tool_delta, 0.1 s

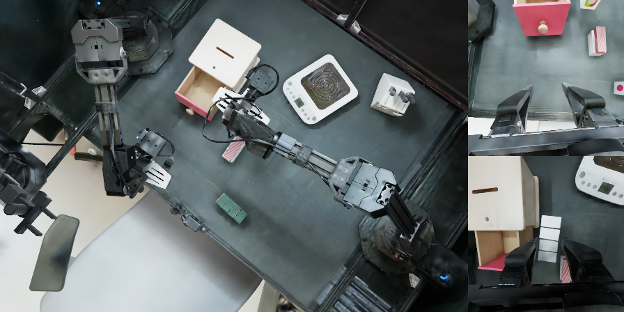R 21 1119 313, 9 89 44, 83 18 -53, 39. L -201 1137 181, 30 80 52, 85 2 -53, 56. Camera 1218, 0 99 15, 100 0 0

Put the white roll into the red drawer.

R523486449521497488485 L500500500500500500501
